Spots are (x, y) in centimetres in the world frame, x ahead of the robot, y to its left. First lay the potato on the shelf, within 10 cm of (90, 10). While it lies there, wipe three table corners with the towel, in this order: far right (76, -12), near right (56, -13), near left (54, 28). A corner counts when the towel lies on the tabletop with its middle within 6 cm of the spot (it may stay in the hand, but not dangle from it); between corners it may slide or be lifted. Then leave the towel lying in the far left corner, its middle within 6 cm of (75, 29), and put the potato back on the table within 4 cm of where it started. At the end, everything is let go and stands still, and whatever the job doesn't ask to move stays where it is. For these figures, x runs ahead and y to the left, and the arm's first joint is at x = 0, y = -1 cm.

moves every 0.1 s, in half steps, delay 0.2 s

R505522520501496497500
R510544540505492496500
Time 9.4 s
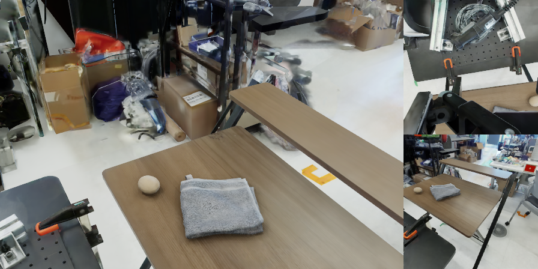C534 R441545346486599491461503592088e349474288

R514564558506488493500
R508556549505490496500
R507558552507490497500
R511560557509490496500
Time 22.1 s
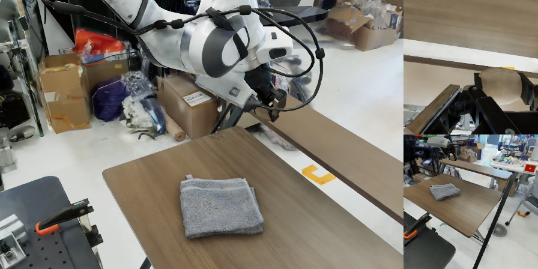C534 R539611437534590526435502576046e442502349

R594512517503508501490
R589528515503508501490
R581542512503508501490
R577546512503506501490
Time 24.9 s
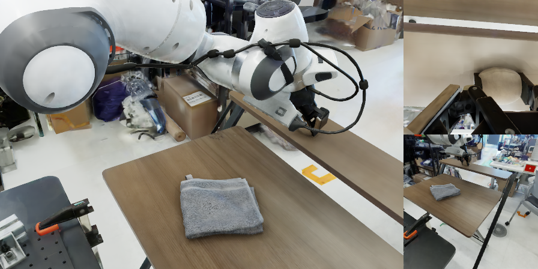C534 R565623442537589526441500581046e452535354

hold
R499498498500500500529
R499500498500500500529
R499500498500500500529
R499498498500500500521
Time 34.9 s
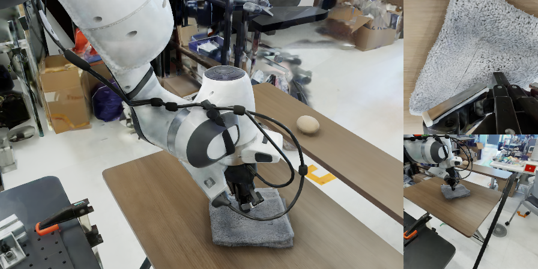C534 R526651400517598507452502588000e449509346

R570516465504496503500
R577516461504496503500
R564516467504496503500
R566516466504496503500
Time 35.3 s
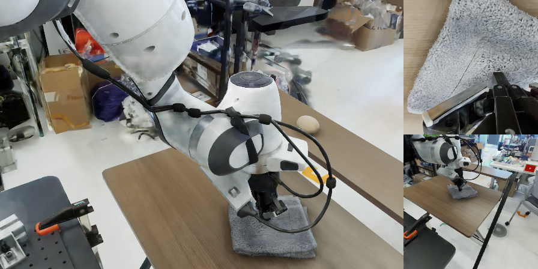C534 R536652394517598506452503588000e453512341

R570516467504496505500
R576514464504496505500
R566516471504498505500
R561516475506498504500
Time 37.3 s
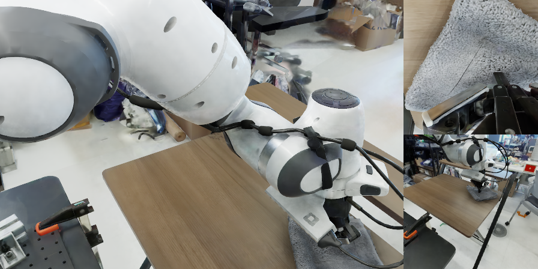C534 R564652378517598505451504587000e461528332

R497512504
R497512504
R495512503
R495512503
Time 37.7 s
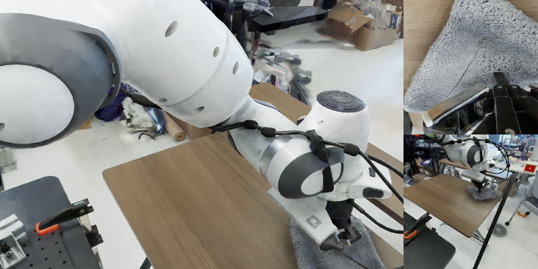C534 R565652378516598507451501587000e462529332

R495512503
R495512503
R495512503
R479512492
R464510484
R438510467
R413510453
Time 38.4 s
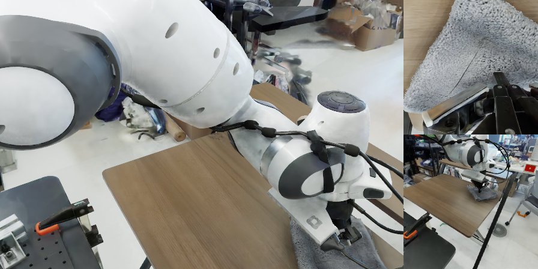C534 R565652379516598508451501587000e462528331

R404510448
R388508436496500506500
R376508430496498506500
R375508429494498507500
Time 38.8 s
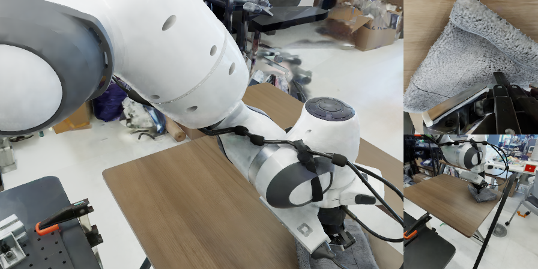C534 R561652376518598510451500587000e461523329

R369508425494498507500
R365508420494498507500
R370508422494498505500
R368506419494498505500
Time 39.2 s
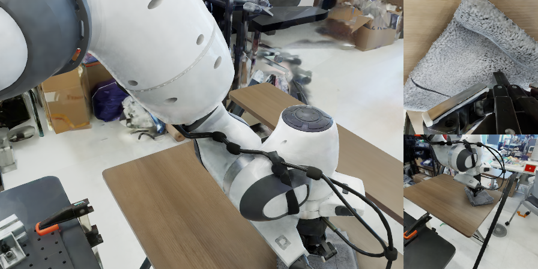C534 R550652370518598511451499587000e459515326

R368506417492498506500
R374506420492498506500
R377506423494498505500
R381506426494498505500
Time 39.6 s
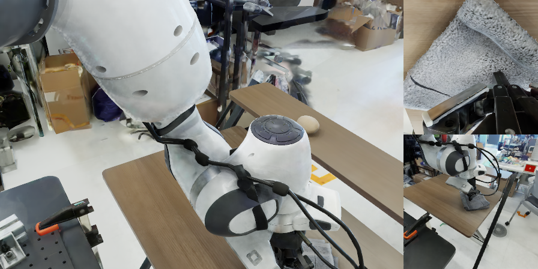C534 R539653363517598511451499587000e456507323

R393506433494498505500
R405506441494498505500
R427506453495498504500
R443504463495498504500
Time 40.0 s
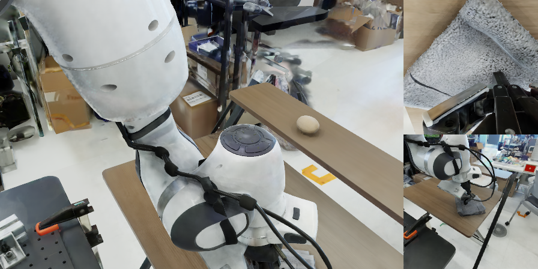C534 R528653357517598510451499587000e454502322

R444504485
R439504502
R428504530
R415504554
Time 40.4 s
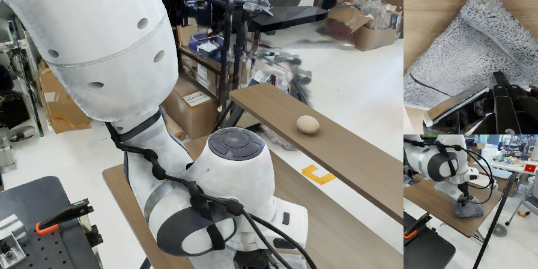C534 R525653355516598510451499587000e452500322

R418504556
R415504564
R417504564
R416504566496506502500
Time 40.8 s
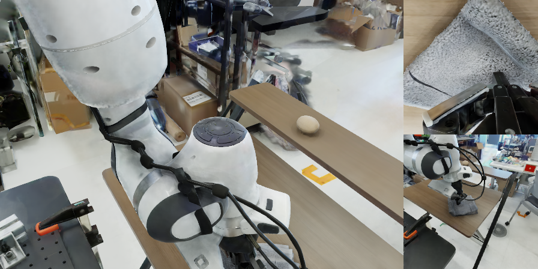C534 R519653363515598510448499586000e450499327

R416504571498506501500
R415504573498506501500
R415504573498506501500
R416504571498506501500
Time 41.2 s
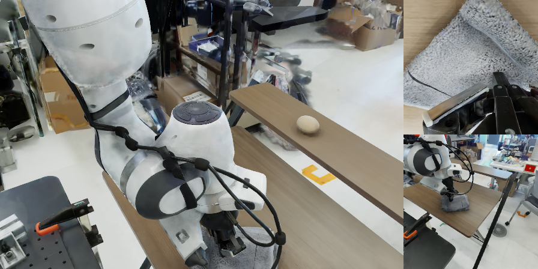C534 R511653375515598510448500585000e447498335

R418504570498506501500
R419504567498506501500
R419504567498506501500
R422504568498506501500
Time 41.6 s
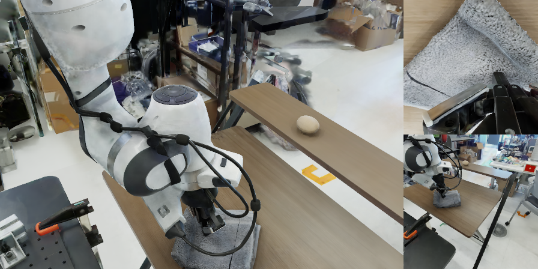C534 R502653388515598510448500585000e442498344

R425504566498506501500
R430504567497508499500
R434504567496508500500
R438504569496508500500
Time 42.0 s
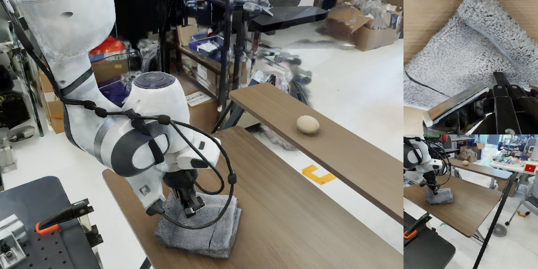C534 R493653401515598510448499585000e436498352

R441504572496506500500
R444504573497506499500
R448504571497506499500
R448504573497506499500
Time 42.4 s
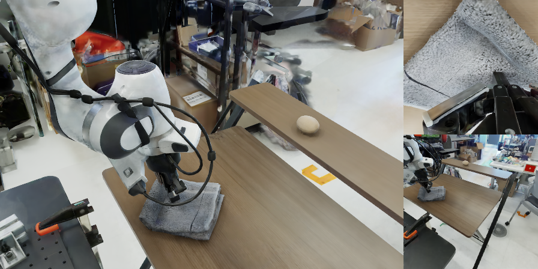C534 R483653413515598509448500585000e429498360

R448504573497508499500
R449504575497508499500
R452504571497506499500
R457504567497506499500
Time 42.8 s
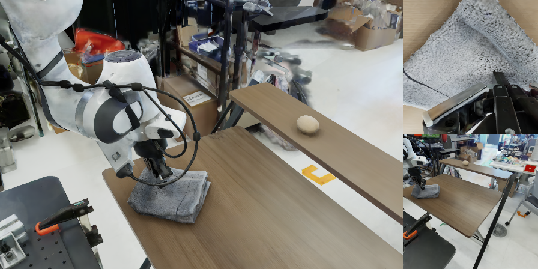C534 R475653425514599509448499585000e424500366

R469504550499506498500
R479504534499508498500
R490504516498508496500
R496504502496508497500
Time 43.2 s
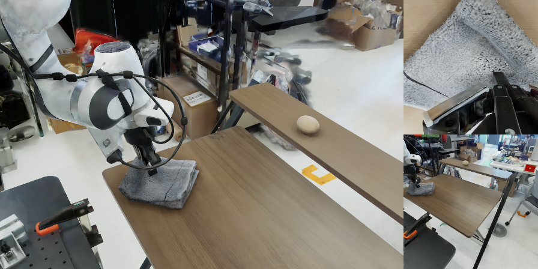C534 R468653436514599510448499585000e419502370

R513504505497506499500
R530502512497506499500
R557502526499506498500
R579504536499506498500
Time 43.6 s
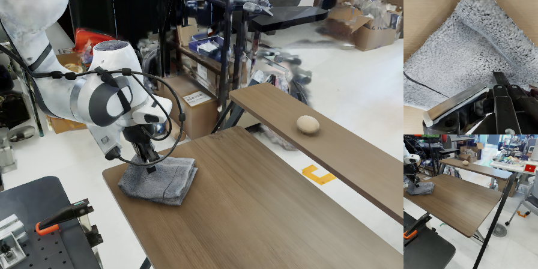C534 R468653438514599509448500585000e418503371

R579504531
R583504536
R585504539
R576504539
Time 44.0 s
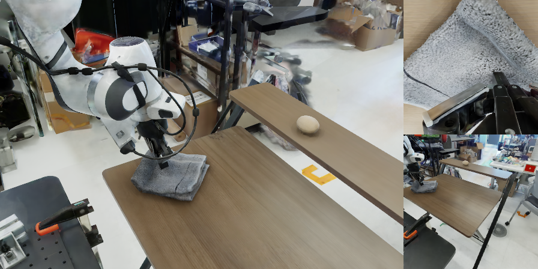C534 R477653442515599508450501586000e421507372

R580504542
R583504545
R576504544
R581506546
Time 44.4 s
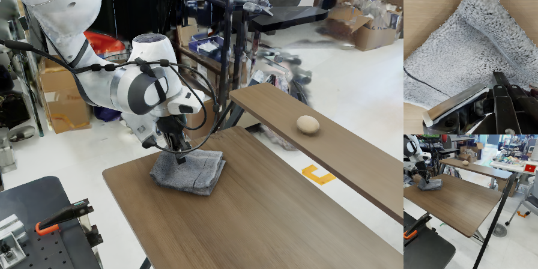C534 R488653447515599507450501587000e425513373

R580506546
R577506545
R557506535
R549506530
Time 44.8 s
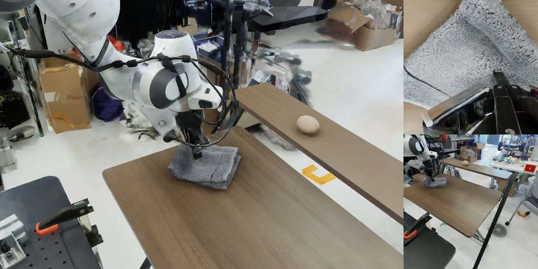C534 R499653453515599507450501587000e430520373

R541506527
R539506526
R535506523
R531506519
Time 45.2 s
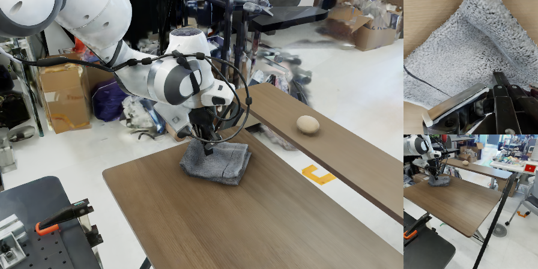C534 R506653457515599507450501587000e432527373

R527506516
R527506514
R524506513
R524506513
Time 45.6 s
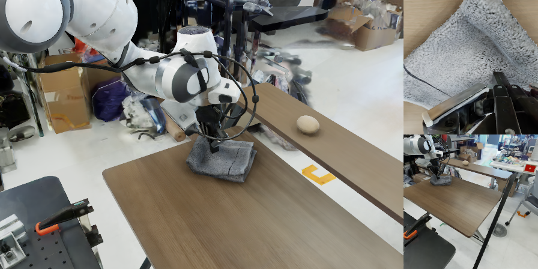C534 R509653459515599507450501587000e434532373

R520506508
R514506507
R508506503
R505506502
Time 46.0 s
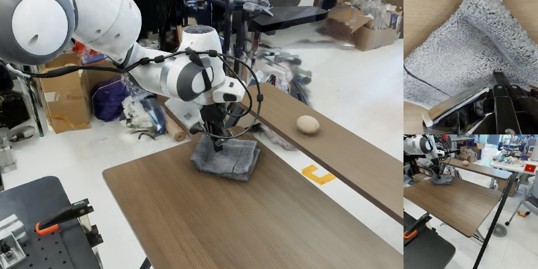C534 R512653461515599508450501587000e435535373

R504506500
R504506498
R502506499
R502506499
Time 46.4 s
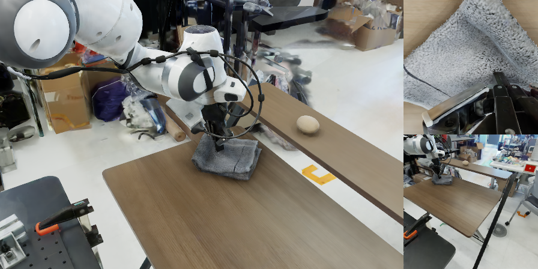C534 R513653461515599508450501587000e435536373

R501506497
R501506497
R501504497
R501506497
R501504497
R501504497
R499460494
R498414492501500497500
R505370482506498493540
R509334473506496490540
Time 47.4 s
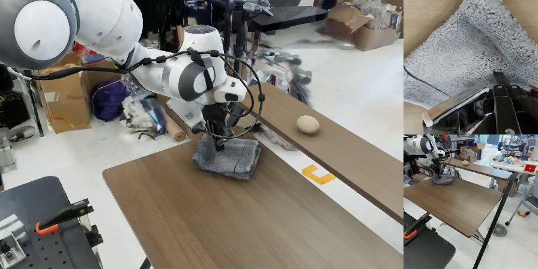C534 R513652461515598508450501587000e435535373

R502360468505496491540
R514364451504494489540
R526370439505494487540
R553372424506494484540
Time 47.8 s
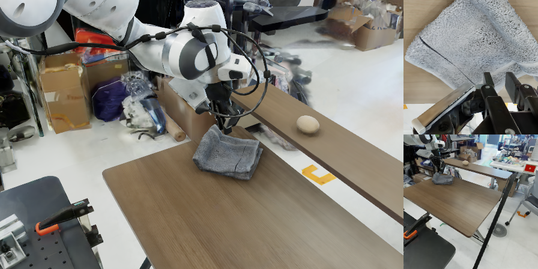C534 R516636462519598512449499586027e434524371

R572372413508494483540
R576390413506494484537
R573408421506494484528
R564424434505494487519
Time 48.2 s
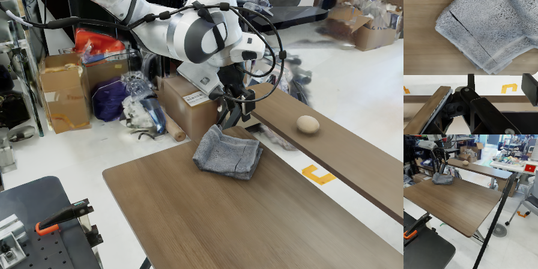C534 R526620455524596517447499584064e435513365

R535446457504494489510
R538454464505494491500
R546456467506494488500
R558456464507494488500
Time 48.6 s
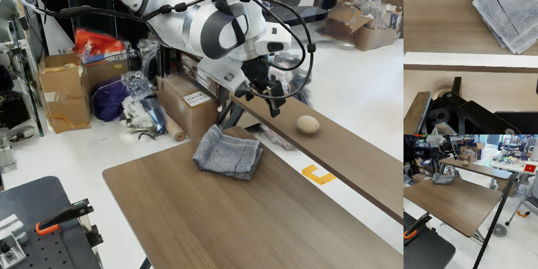C534 R538613446529594519445500583088e438509360

R550458470506496490500
R549464477506496490500
R544468486505496491500
R541472494505496491500
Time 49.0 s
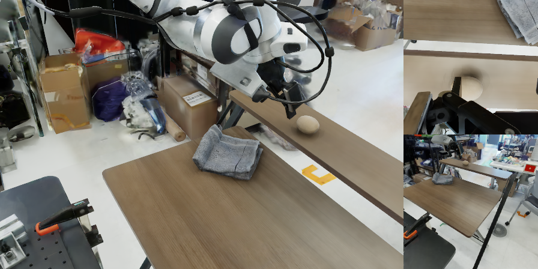C534 R546610441532592522443500582088e441509357

R539478497506496493500
R535482499506498493500
R531484501506498493500
R528482502506498493500
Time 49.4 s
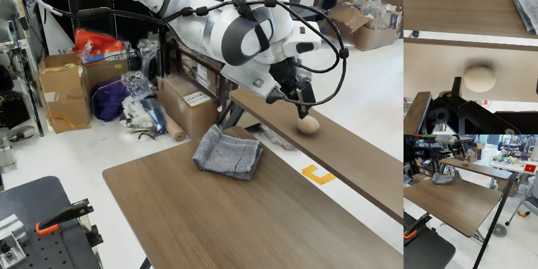C534 R551609438533591523442500581088e443510355

R524482504506498493500
R524480504506498493500
R524480504506498493500
R518480505504498494500
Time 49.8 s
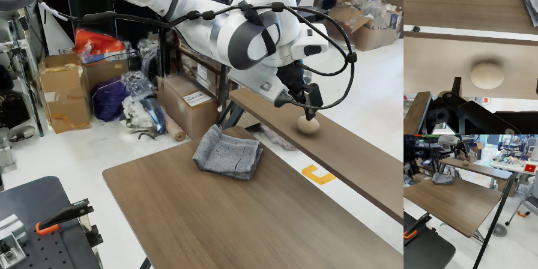C534 R555609437534591524442501581088e445512354

R513480505505498496500
R508480507
R506480508
R503480507
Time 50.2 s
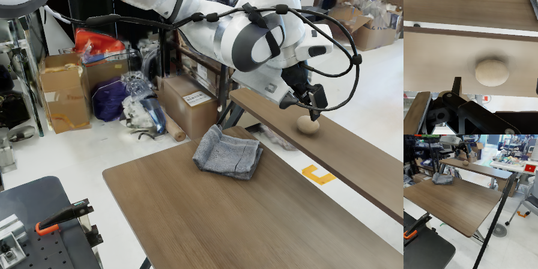C534 R557609437535590525441501581088e446513354

R503480507
R503482505
R501488502
R499492498
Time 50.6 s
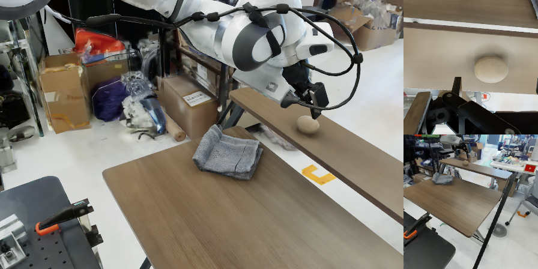C534 R558608438536590526441500581088e446513354

R496494497
R496496497
R494496496
R494496496
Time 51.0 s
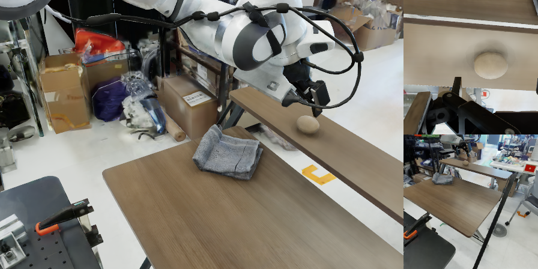C534 R558607438536589527441500580088e446513354

R494498496
R494500496
R494502496
R496502495
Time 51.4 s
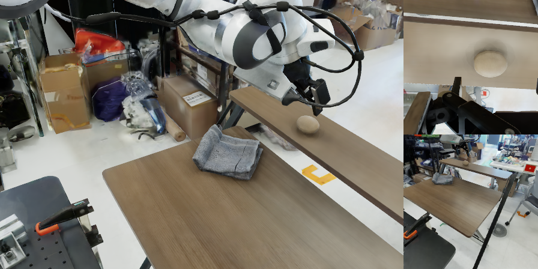C534 R558606438537589527441500580088e446513353

R496502497
hold
hold
hold
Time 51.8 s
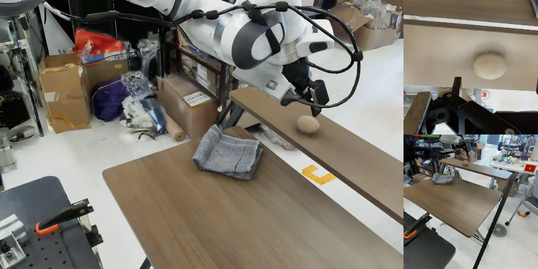C534 R557607438536589527441500580088e445512353

hold
R511524510
R519546517
R522548518
R530558526
R533556528
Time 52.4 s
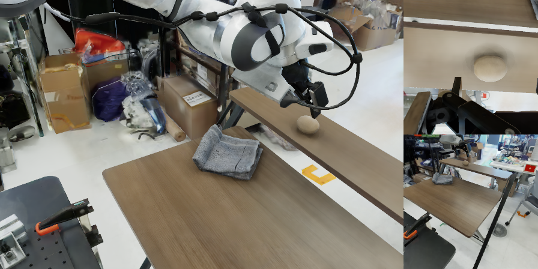C534 R557609438536590526441500580088e446513354

R534554530
R533548528
R531542527
R527536525501500497500
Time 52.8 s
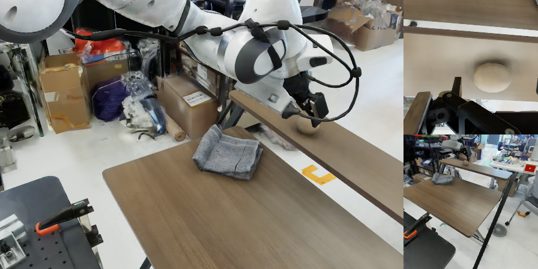C534 R559615439536590526441500580088e448520355

R524532522
R521530521
R518526520
R518526518
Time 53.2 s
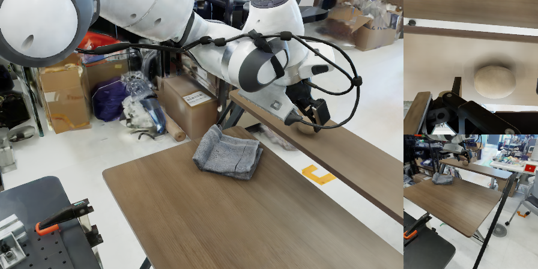C534 R562619441536589527441500580088e449526356

R518526518
R514522515
R511518515
R509514514
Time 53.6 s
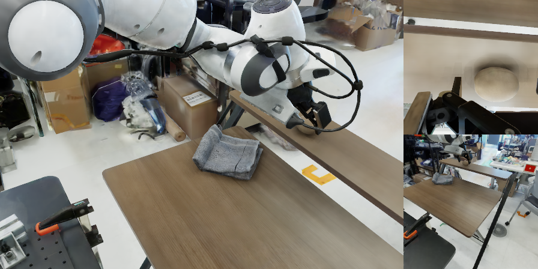C534 R563621442537589527441500581088e450529357

R508512512
R507512510
R508506512
R510496513
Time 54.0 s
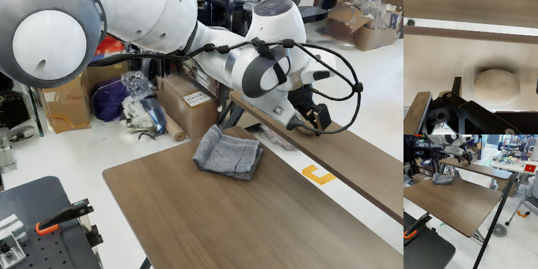C534 R563623442536589527441500581088e450532357

R510488511
R508484507501500497460
R504488503501500497460
R502494499499500498460
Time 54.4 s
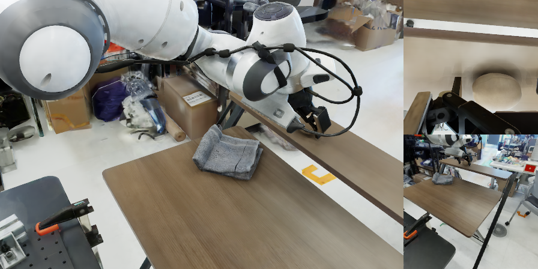C534 R564624443536589527441500580086e450535357

R498500496500500500460
R498500496500500500460
R498500496500500500460
R498500496500500500460
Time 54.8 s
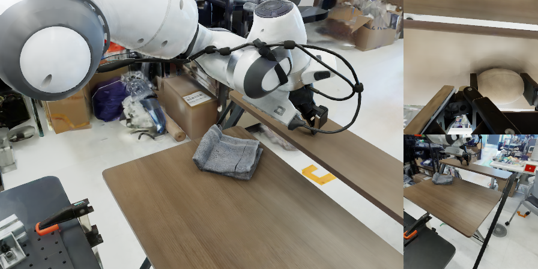C534 R564623444537589527440500580050e450535358

R498500496500500500460
R498500496500500500460
R498500496
R498500496
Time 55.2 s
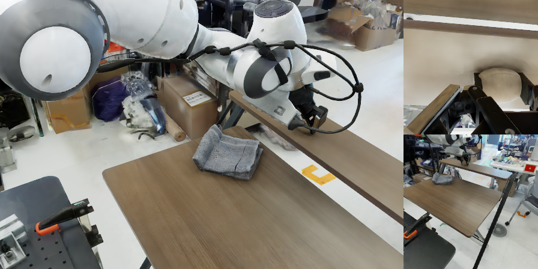C534 R564623444537589527440500580046e450535358

hold
hold
R501498497
R500496496
R500496496
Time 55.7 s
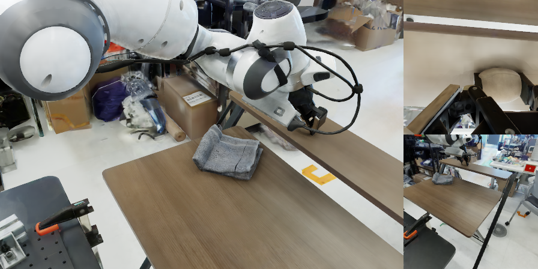C534 R564624444537589527440500580046e450535357

R501498497
hold
hold
hold
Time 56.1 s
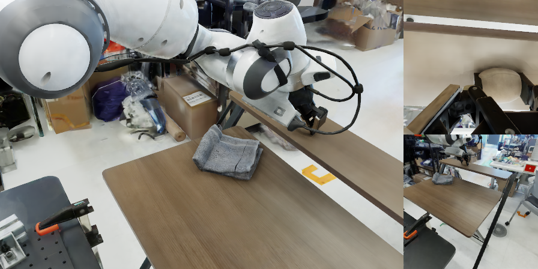C534 R564623444537589527441500580046e450534357

hold
R474462492
R451426486
R422424480496498502490
R398436476495496504490
R383458473494496505490
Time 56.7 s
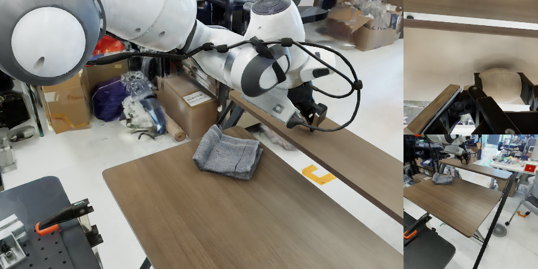C534 R563619443538588528440500580046e449528357

R406480474494498505490
R406496474494496505490
R408504475493496503490
R400508476495494503490
